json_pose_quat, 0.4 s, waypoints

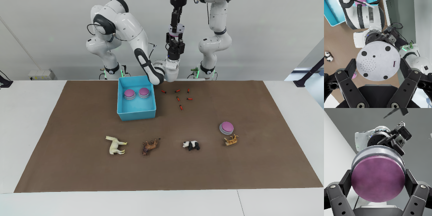R 260 74 480, 0 0 100, 86 51 0, 79. L 261 72 493, -8 1 -100, -96 27 8, 88. Camera 1052 -27 891, -58 3 -81, 2 100 2
{"right": {"position": [0.260, 0.074, 0.480], "rotation": [0.869, 0.000, 0.000, -0.495], "gripper": 0.079}, "left": {"position": [0.261, 0.072, 0.493], "rotation": [0.027, 0.605, -0.795, -0.027], "gripper": 0.088}}

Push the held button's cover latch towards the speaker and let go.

{"right": {"position": [0.261, 0.075, 0.479], "rotation": [0.872, 0.001, 0.001, -0.490], "gripper": 0.039}, "left": {"position": [0.262, 0.074, 0.492], "rotation": [0.021, 0.603, -0.797, -0.024], "gripper": 0.069}}
